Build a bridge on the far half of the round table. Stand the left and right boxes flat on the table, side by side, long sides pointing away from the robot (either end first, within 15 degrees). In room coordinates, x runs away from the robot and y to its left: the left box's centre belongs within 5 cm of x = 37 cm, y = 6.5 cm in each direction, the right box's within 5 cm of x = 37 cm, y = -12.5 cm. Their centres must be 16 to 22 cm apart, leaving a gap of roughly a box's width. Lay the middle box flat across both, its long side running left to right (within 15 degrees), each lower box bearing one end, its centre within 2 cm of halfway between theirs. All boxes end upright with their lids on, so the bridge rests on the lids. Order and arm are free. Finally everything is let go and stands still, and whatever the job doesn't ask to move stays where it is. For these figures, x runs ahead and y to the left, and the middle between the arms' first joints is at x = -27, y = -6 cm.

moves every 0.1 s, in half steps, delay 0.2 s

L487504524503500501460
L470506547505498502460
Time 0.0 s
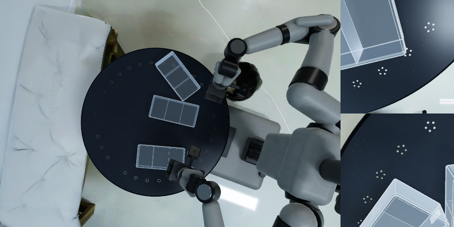C586 R549763294501600497466498406089e625705331 L517762211499600501594502465089e548676142

L464508564509498501460
L467508567508498499460
L468512565508498499461e461528546
L469512567508498499476e464528547
L463508569507498502500
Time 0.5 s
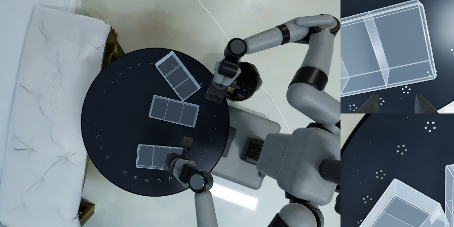C586 R549763294501600497466498406089e625705331 L509765224498600506594504467004e541682149

L464506572509500501500
L465510568509498501500
L470516564508498499500
L469516567508498499500
L468514569508500499500
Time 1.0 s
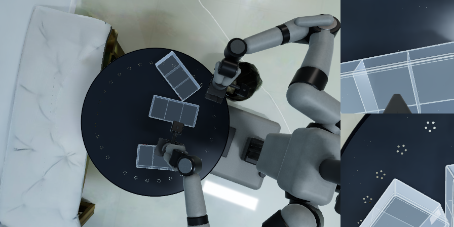C586 R549763294501600497466498406089e625705331 L500768238496599512595507470000e534690160

L469516568508500499500
L472516570509500501500
L472518570509500501500
L472518570508500499500
L469518568508498499500
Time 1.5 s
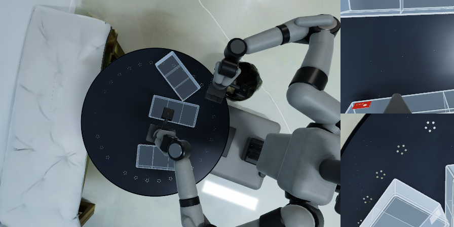C586 R549763294501600497466498406089e625705331 L492773253495598517596510472000e531699172

L469518568511500500500
L472518570511500500500
L471520568509498501500
L474518565509500501500
L481514558508500499500
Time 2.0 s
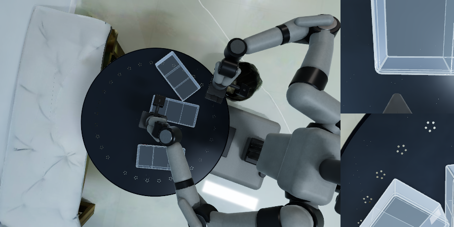C586 R549763294501600497466498406089e625705331 L483779267494597523596512475000e530706184

L483512547506500500500
L489504529
L492502526
L489502523504500501500
L489504523
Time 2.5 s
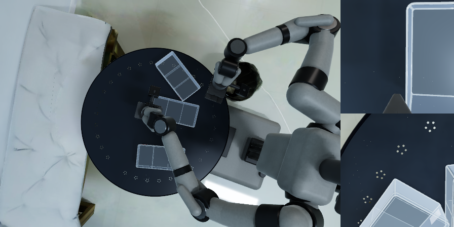C586 R549763294501600497466498406089e625705331 L480782275493596526596513476000e530709193

L493504522
L494502519504500499500
L494498519
L493500517
L495500515
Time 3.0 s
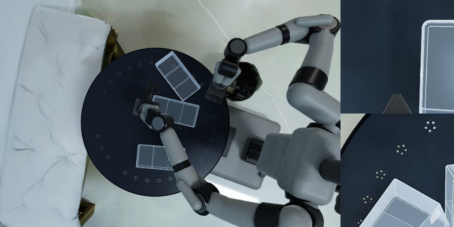C586 R549763294501600497466498406089e625705331 L477784279493596528596514477000e531710198

L495500517504500501500
L498498513
L498498507
L499498504
L498496505
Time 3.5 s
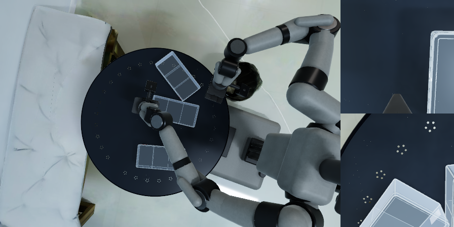C586 R549763294501600497466498406089e625705331 L477785281493596529596514477000e531710200

L498496505
L499496504
L499496504
L499496504
L499498504
hold
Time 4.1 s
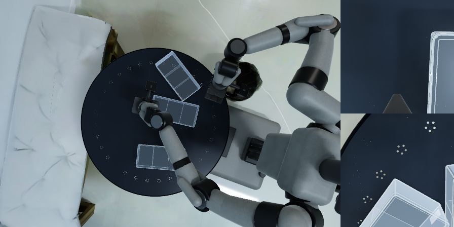C586 R549763294501600497466498406089e625705331 L477785281493595529596514477000e531710200

hold
hold
L500526500
L500554500
L510566498
L520562501
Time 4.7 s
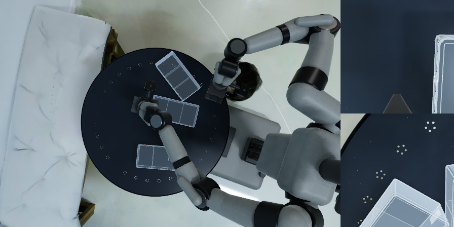C586 R549763294501600497466498406089e625705331 L475787282492595530596515477000e531711201

L525532504
L530512502
L537502495
L539506484
L549510476
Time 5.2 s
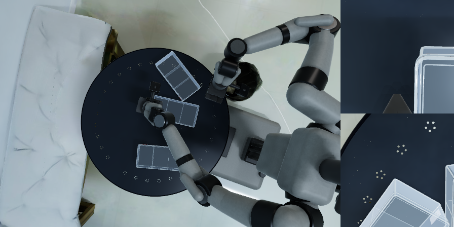C586 R549763294501600497466498406089e625705331 L481795283492595531596516476000e534716201

L560512476
L568510476
L573512472
L569512473
L561512476
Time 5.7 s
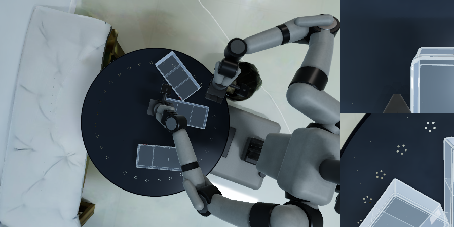C586 R549763294501600497466498406089e625705331 L493795280491595531596516477000e535719193

L551510477
L546510479
L538510482
L535510485
L510510492
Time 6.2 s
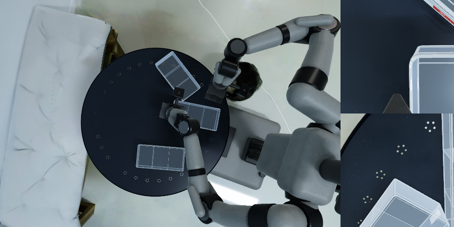C586 R549763294501600497466498406089e625705331 L505795276491595531596517477000e536721186

L484510497
L473494501
L476474504
L487442511
L496428508
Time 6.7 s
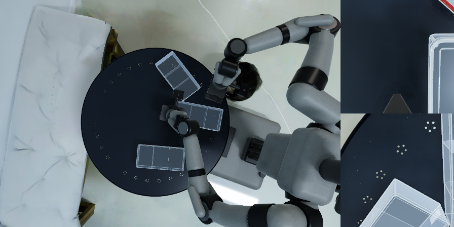C586 R549763294501600497466498406089e625705331 L503797274492596529596514478000e536721186

L503450503
L497484492
L500506487
L502506489
L503504490
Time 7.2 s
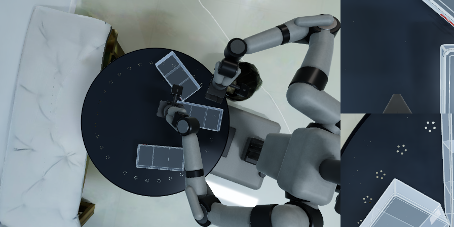C586 R549763294501600497466498406089e625705331 L501785278491595531596517477000e534716186

L502504493
hold
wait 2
R496504501496512499500 L502498489501500497540
R495506504491524499500 L504496475503498497540
R496508506491526499500e509466507 L503496473504496499540
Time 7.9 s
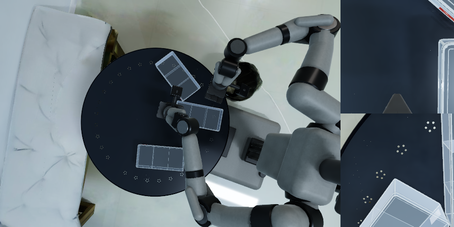C586 R549763295501600497465497406089e625704332 L502786276492595530596515477004e534716185

R499510504491524499500e505456509 L502496476504494501540
R497510510493524498500 L501496474504494501540
R493508511496524499500 L501494472504494501534
R494510506493526498500 L500496470504494499517
R497510503491528499500e506472504 L502496471504494499506
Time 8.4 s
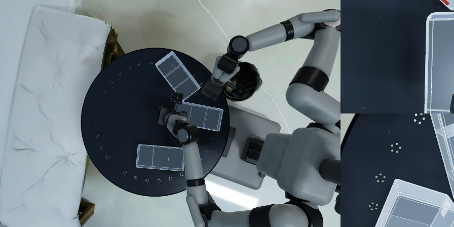C586 R547765296500599489444491417089e627698333 L503785269494594532597513481084e535717177

R497508503491526499500e504468505 L501496472504494501500
R499508504491524499500 L502496471504494501500
R495508504489526500500 L502498470506494500500
R496510506491526499500 L502498470504494501500
R497512503490526497500 L502498470504496501500
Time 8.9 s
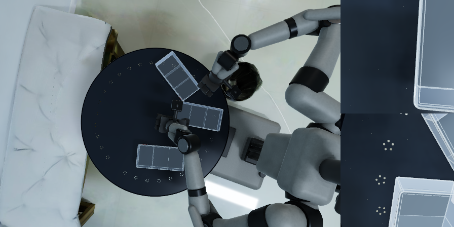C586 R546766297496598481427485433089e629693333 L504784262493593535598512486089e537717169

R497510503490526497500 L503496473506496498500
R496510501491524499500 L499496475506496500500
R497510503491524499500 L501498474506496500500
R499512503490526497500e498476501 L504496475506496500500
R501512502490526497500e497476499 L502496476504496501500
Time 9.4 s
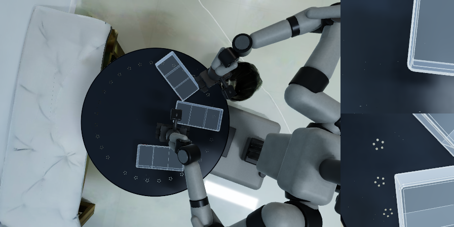C586 R544768299492597476416481450089e629690334 L505784255493593537599511491089e540717162

R491504510494526502500 L502496476504496501500
R482498515495528504500 L504496475506496500500
R492506507491526499500 L501498474506494500500
R497510503489526500500 L503500473506494500500
R496512506491526499500 L504498475506496500500
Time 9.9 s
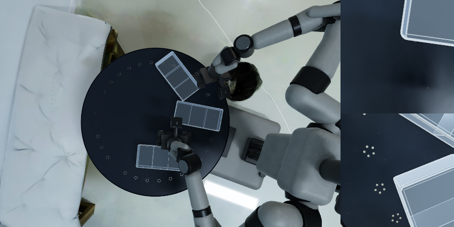C586 R542770299486594470406478474089e629686334 L505783247493591540599509496089e544716154

R498512507492526496500 L504498475506496500500
R497512503490526497500 L501498474505496502500
R497514503489528500500 L504498475504496501500
R498514505491528499500 L506498476506496500500
R500514506490526497500 L501498474506496500500
